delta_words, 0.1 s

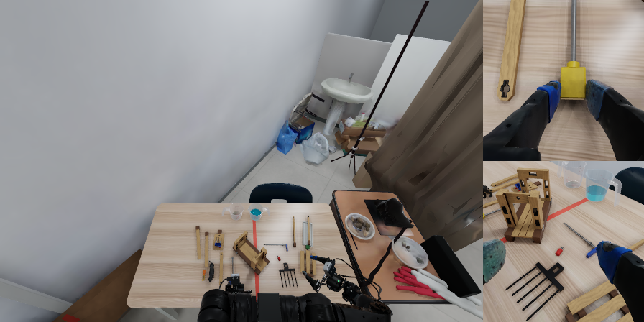R 322 1035 334, -75 21 63, 64 0 77, 79. L -36 1204 302, -11 67 73, 99 9 7, 22. Camera 1221, 0 71 71, 100 -1 0

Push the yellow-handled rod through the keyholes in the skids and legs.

R right 0 open 1 L left 2 up 25 near 6 tipaway 1 cw 7 tipright 1 close 22
